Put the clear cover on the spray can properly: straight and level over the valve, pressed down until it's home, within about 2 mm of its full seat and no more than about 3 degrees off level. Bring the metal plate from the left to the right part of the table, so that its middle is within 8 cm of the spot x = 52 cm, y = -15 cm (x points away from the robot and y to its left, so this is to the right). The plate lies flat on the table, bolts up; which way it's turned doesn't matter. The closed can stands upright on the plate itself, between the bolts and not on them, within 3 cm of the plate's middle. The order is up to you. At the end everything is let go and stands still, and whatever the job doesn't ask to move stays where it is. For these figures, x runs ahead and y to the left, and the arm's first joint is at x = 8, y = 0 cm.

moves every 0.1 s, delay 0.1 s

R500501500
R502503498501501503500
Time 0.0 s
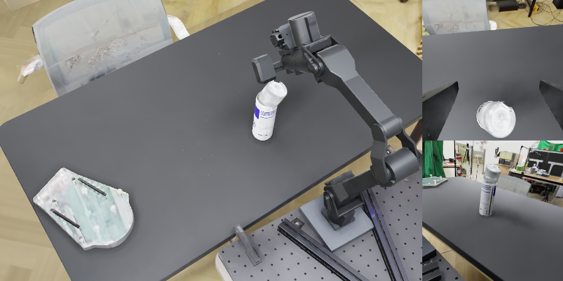C556 R539740477465566567589500546087

R504507496503503506500
R505510495504504508500
R506513492504504511500
R507516490505504512500
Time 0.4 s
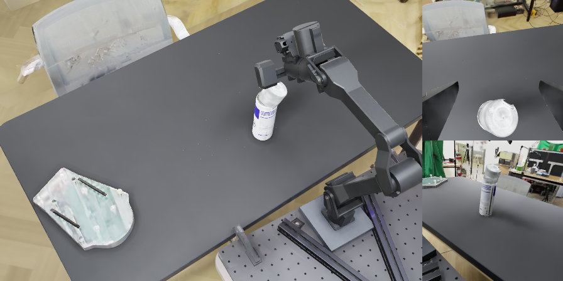C556 R540744475462559571590507543086

R508520489506504513500
R508522488506504514500
R508523487506504514500
R508523486506503514500
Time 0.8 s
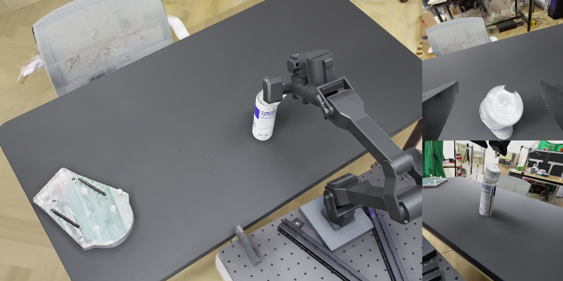C556 R544752470457545578590521538086

R507523487506502513500
R507521489506502511500
R505518490505501509500
R504514492503501507500
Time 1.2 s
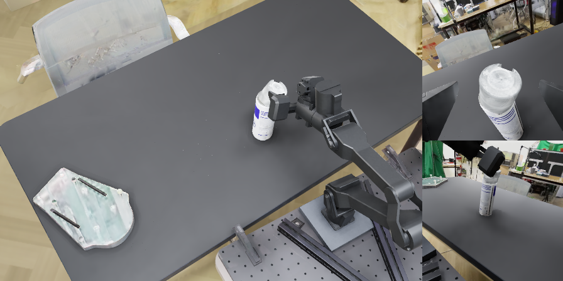C556 R547761466453531582587532538086

R502508495502501505500
R501503498
hold
hold
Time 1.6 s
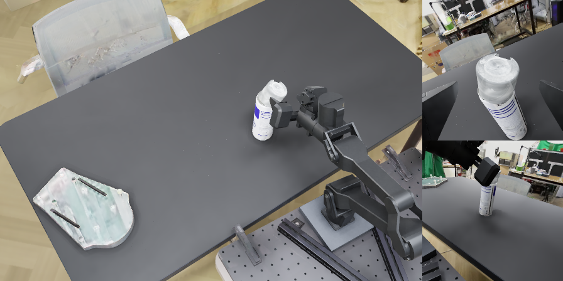C556 R547763464452528583586535537086

hold
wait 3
R496502504
R494504508
R493506508501499500500
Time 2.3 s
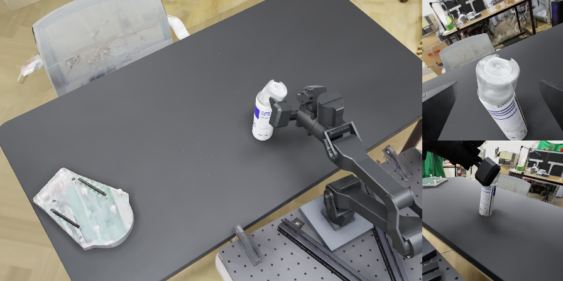C556 R546764466452528583586535538086

R494506508
R495505506
R495504506
R495505505
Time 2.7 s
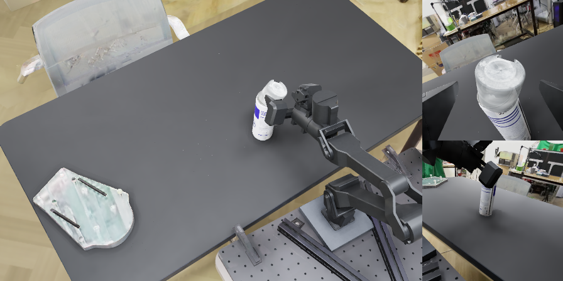C556 R544766468451527583585535539086

R496504505
R497503505
R497503505
R497503504
